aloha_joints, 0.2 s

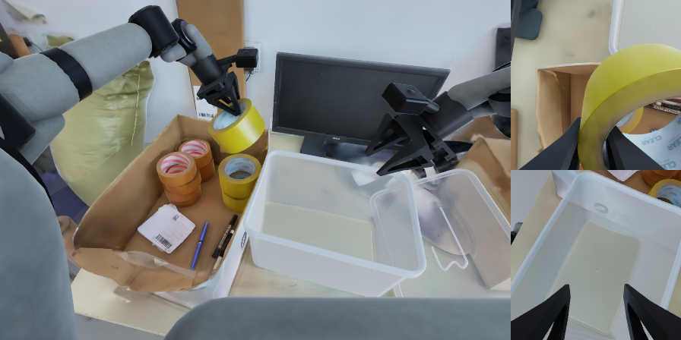R joints -63 89 -62 -126 34 1 -64, 383 -154 319, -5 63 -78, 99 16 6, 45. L joints -60 40 -44 -83 11 18 -80, 587 105 293, -3 -51 -86, -99 11 -3, 19. Torso joints 640. Base. Camera 64 58 620, 70 0 -72, 0 -100 0
[-1.045, 0.690, -0.771, -1.456, 0.185, 0.311, -1.390, 0.21, -1.108, 1.557, -1.088, -2.200, 0.601, 0.025, -1.111, 0.50, 0.640, 0.000, 0.000, 0.000]

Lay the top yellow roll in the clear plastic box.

[-0.990, 0.781, -0.752, -1.532, 0.391, 0.252, -1.320, 0.00, -1.051, 1.560, -1.106, -2.166, 0.703, -0.091, -1.074, 0.49, 0.640, 0.000, 0.000, 0.000]
